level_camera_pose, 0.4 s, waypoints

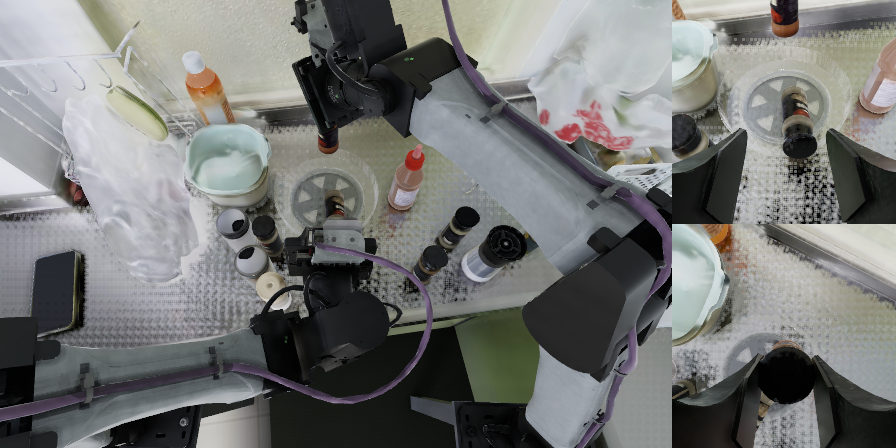R -16 423 402, -43 64 64, 83 -1 56, 39. L -11 484 209, -2 11 99, 100 5 2, 65. Camera 618, 0 91 42, 100 0 0
R496606350457564564583499556039 L497621302498511599600505502065

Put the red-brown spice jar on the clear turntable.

R493607353455564562581500559023 L500623305493505600600500507065
